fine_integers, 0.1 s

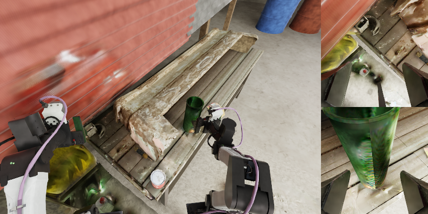R 396 -280 150, 95 28 -16, 27 -96 -6, 86. L 275 291 309, 84 0 -55, 0 -100 -1, 87. Camera -72 -33 823, 65 -5 -76, -9 -100 -2
39626,-28029,14994,-22183,-2504,-18811,8627,27548,29118,30860,-27580,130,-14893,8700

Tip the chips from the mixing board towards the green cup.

37116,-30370,13165,-20495,-3397,-17550,8617,27551,29116,30870,-27577,133,-14898,8700
